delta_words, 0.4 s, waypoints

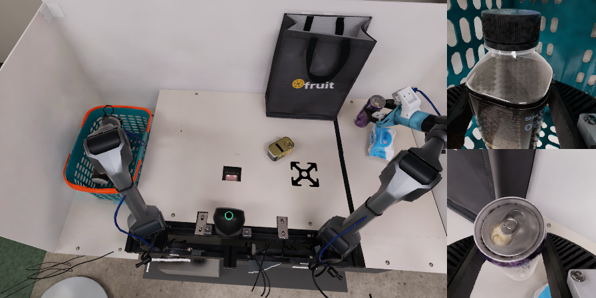R 553 780 623, -36 55 75, 87 -10 48, 55. L -469 976 508, -40 91 -8, 92 40 -4, 69. Camera 1093, 0 87 50, 100 0 0

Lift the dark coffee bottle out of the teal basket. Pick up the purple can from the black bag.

R left 1 up 5 near 1 tipright 1 close 41 L right 2 up 5 near 1 tipnear 1 cw 1 close 41
